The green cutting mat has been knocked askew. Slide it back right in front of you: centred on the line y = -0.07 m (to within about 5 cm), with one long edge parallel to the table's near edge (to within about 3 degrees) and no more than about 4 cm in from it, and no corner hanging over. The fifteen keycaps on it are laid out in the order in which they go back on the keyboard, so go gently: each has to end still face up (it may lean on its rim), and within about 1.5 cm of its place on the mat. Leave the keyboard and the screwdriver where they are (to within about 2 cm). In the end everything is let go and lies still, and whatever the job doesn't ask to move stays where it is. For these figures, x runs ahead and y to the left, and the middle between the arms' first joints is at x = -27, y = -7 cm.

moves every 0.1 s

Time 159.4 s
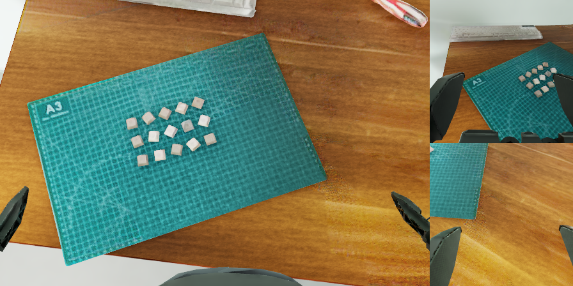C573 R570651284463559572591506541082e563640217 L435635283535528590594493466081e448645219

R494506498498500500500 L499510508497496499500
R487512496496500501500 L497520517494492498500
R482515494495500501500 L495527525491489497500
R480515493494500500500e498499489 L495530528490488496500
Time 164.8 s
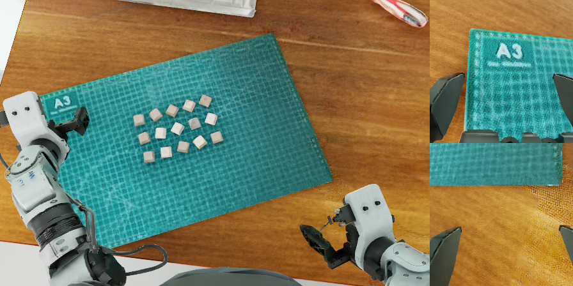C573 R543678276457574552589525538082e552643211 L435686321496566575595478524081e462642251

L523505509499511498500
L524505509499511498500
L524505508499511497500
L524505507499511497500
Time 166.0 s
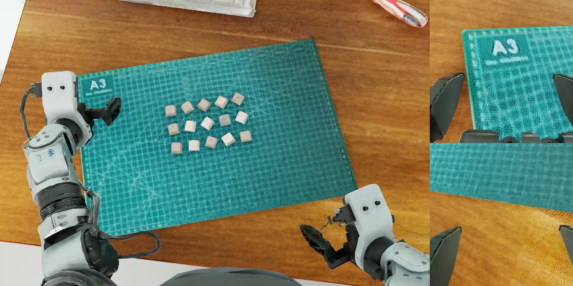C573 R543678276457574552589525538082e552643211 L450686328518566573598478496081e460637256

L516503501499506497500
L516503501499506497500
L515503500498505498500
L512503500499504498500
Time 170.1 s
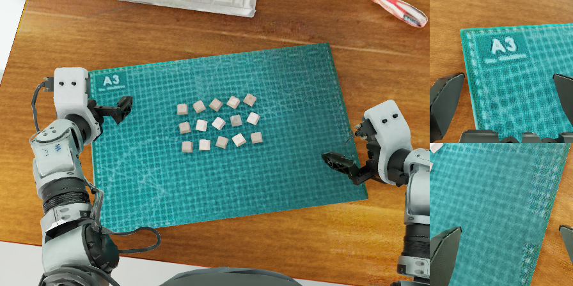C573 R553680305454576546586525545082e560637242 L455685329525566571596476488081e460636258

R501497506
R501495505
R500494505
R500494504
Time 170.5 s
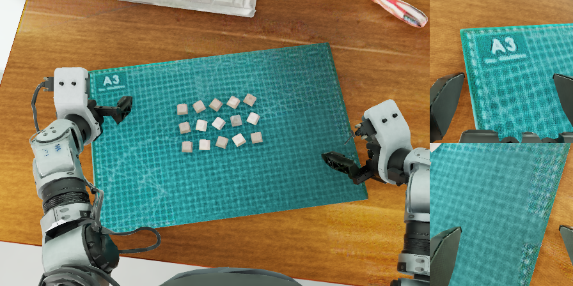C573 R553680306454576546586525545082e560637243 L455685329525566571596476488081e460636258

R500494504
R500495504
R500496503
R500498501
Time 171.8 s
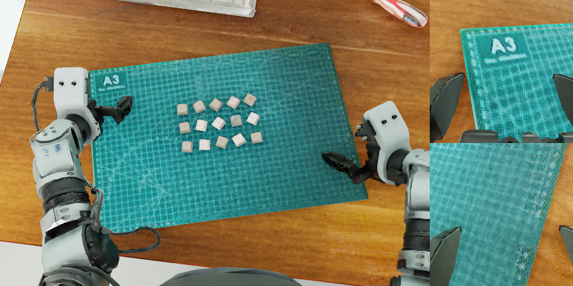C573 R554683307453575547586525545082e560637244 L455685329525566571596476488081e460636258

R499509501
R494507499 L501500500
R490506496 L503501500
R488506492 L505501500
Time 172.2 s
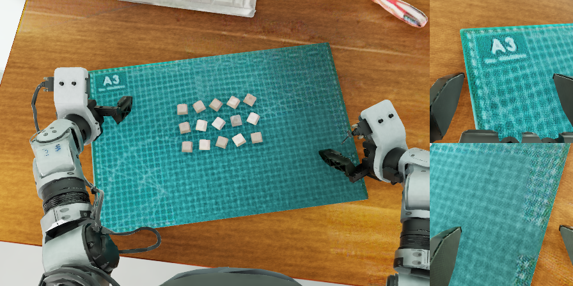C573 R553683308453574549586524546082e559637244 L455686330525566571596477488081e461636258

R487506489 L506501501
R490506486 L506501500
R493505484 L505501500
R493505481 L506501500
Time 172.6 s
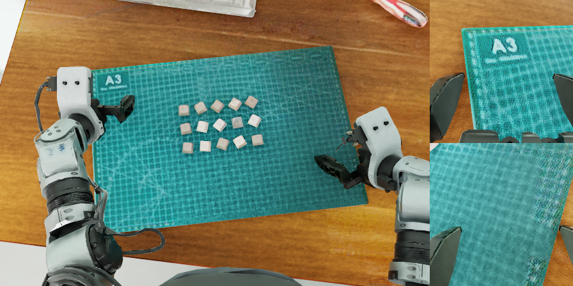C573 R551683306454574550587523544082e558639241 L456686330524566571597477489082e461636258

R494505479 L507501500
R494504478498499501500 L508501500
R494504478 L508501500
R493504478 L508501500499502500500
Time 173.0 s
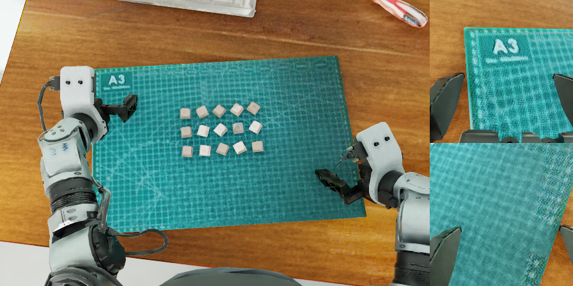C573 R551684299455574550587523544082e558641234 L457686330523566572597477490082e462636258

R493504478497500501500 L508501500
R493504478497500501500 L508501500
R493504478 L508501500
R493504478 L509501500499502500500
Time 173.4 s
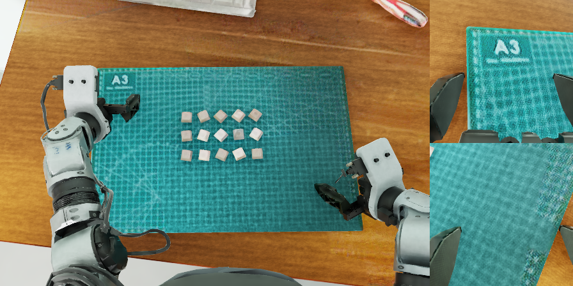C573 R551684293456574550587522543082e558643228 L458686330523566571597477489082e463636258

R493504478 L509501499
R493504478 L509501499
R492503478 L509501500500503499500
R491503478498500502500 L508501500
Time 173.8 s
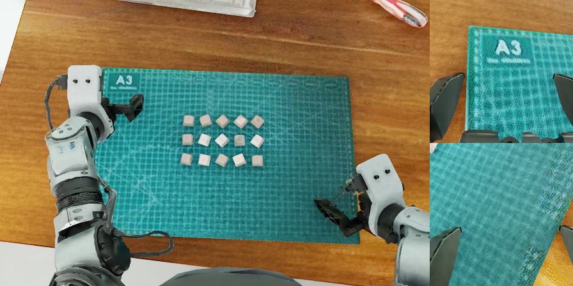C573 R550684287457575551588522543082e557643222 L460686330524566571597477488082e464636258

R491504478 L508501500
R492503484 L507500500
R493503486 L507500499
R493503486 L508501499
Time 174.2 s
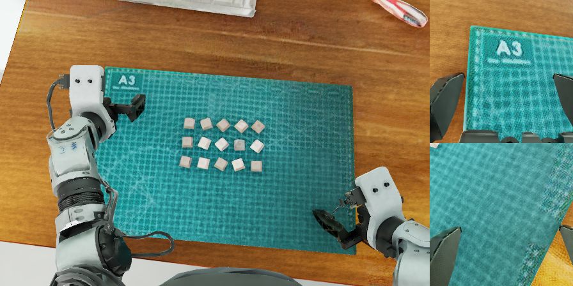C573 R549684283457575551588522542082e556643218 L461686330525566571597477488082e464637258

R492503486 L507501499
R492503488 L506501499
R492503488 L506501499
R492503487 L507501499
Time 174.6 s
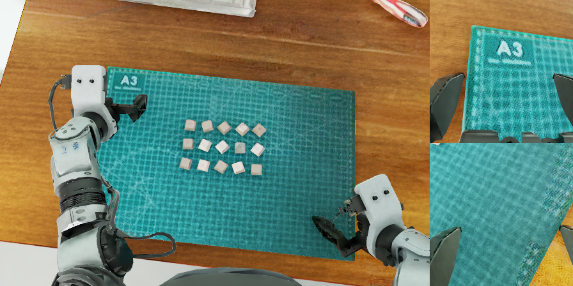C573 R549684280457575551588522541082e555643215 L461686330525566571597477488082e464637258

R491502487 L507501499
R492502490 L506501499
R492503493 L505501499
R493503494 L504501499
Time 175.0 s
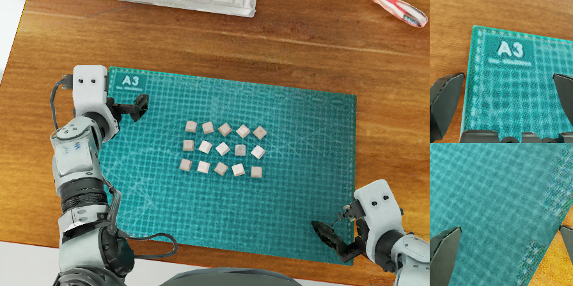C573 R549683278458575551588522541082e555643213 L462686330525566571597477488082e465637257

R493503494 L504501499
R493503495499499502500 L504501499
R493503495498499502500 L504501499
R494502495498499502500 L504501499
R494502495498499502500 L504500499
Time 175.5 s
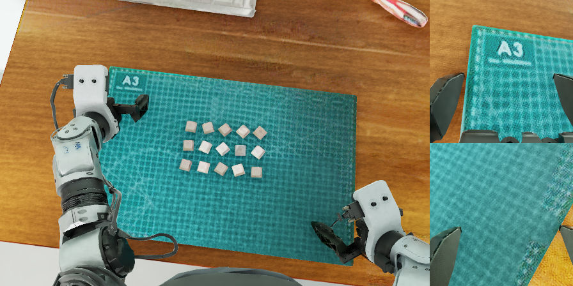C573 R548684278458575551589521541082e555643213 L462686330525566571597478487082e465637257

R494502496498499502500 L503500499
R495502496 L503500499
R495502497 L503500500
R495502497 L503500500
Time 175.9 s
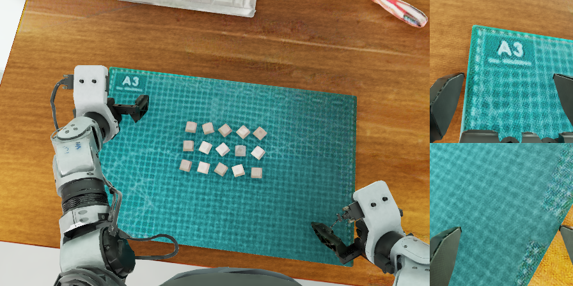C573 R548684278458575551589521541082e555643213 L462686330524566571597478487082e465637257

R495502497499499503500 L503500500
R495502497499499502500 L503500500
R495502497499499502500 L503500500
R495502497498499502500 L503500500
R495502497498499502500 L503500500
R495502497 L503500500
R495502497 L503500500
R500501497 L498499500
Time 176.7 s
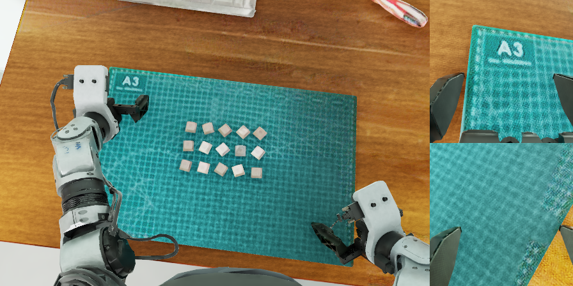C573 R548684278458575551588521542082e555643213 L462686330525566571597478487082e465637257

R505499496 L493498501
R509498496499500503500 L488496502
R514497497 L483494503
R519485495503502502500 L479482501505498500500
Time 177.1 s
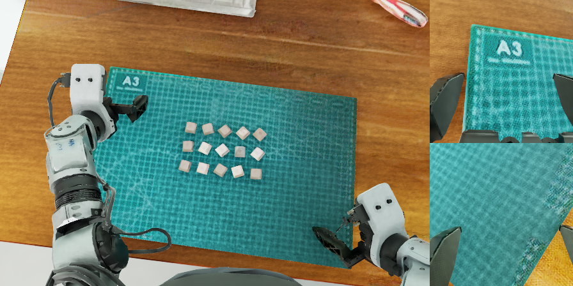C573 R548683276453574548586526544082e556643213 L462685330529566569595474484082e463636258

R525472495507504502500 L473471499509496501500
R526456497511505502500 L469453500513495502500
R523446498513505502500 L469436505516494503500
R518462500509504500500 L476448508513495504500
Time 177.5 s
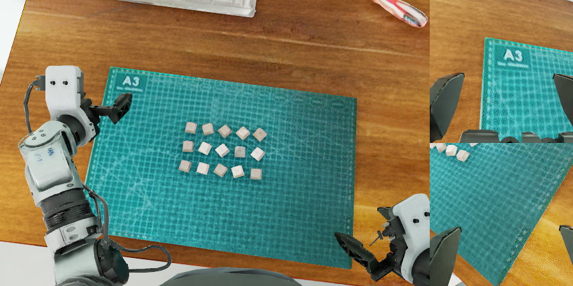C573 R554670273450566556585528544082e558640208 L456674327530560574595472485082e463640254

R513481502505503498500 L482469507508496504500
R510494502502503497500 L486484506505497504500
R510497502501503497500 L486487506505498505500
R510498502501503497500 L485486507505497505500
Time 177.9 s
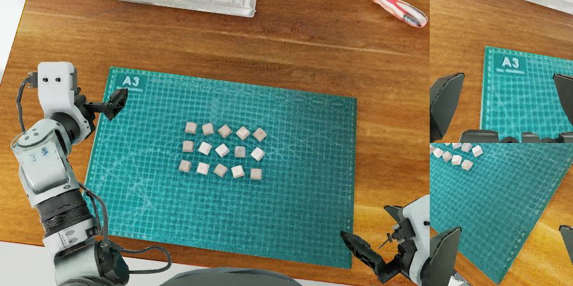C573 R555667273450564558585527544082e559640207 L456672327530558576595471485082e463640253

R509499502501503497500 L486487507505497505500
R507499502501502497500 L489490506504498504500
R505499501 L492493504503499503500
R503499500 L496496502
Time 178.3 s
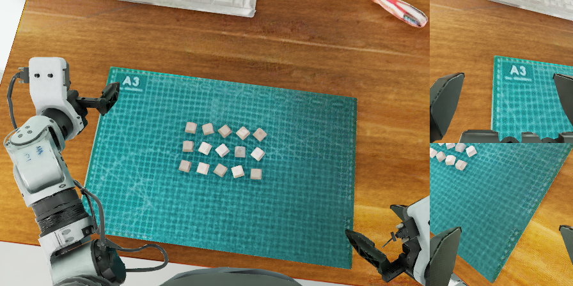C573 R557666273452565559587525543082e559640207 L453669329526557578596475485082e462639254

R501500500
hold
hold
hold
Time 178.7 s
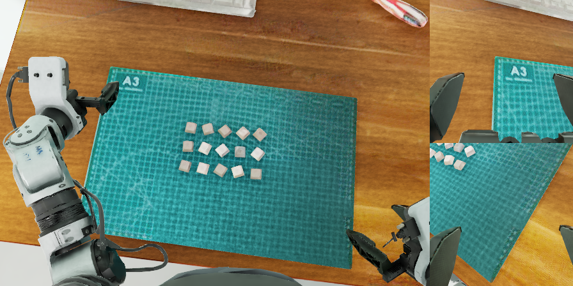C573 R557666273453565559587524543082e559640207 L453669329526556578596476486082e462639254

hold
hold
hold
hold
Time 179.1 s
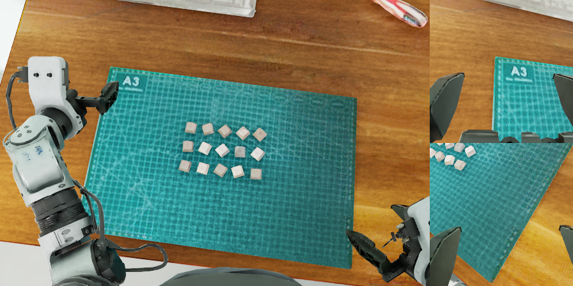C573 R557666273452565559587524543082e559640207 L453669329526556578596476486082e462639254

hold
hold
hold
hold
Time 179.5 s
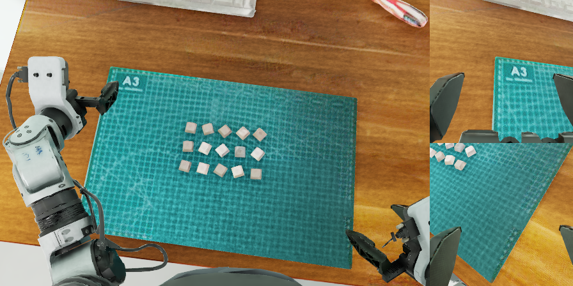C573 R557666273452565559587524543082e559640207 L452669329526556578596476486082e462639254

hold
hold
hold
hold
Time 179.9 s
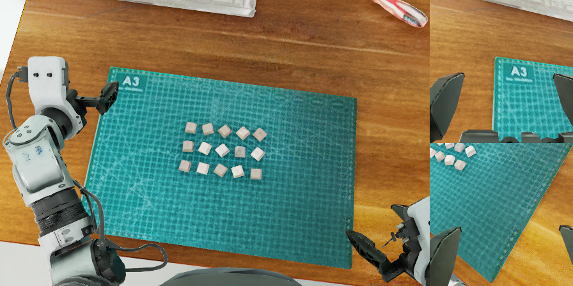C573 R557666273452565559587524543082e559640207 L452669329526556578596476486082e462639254

done
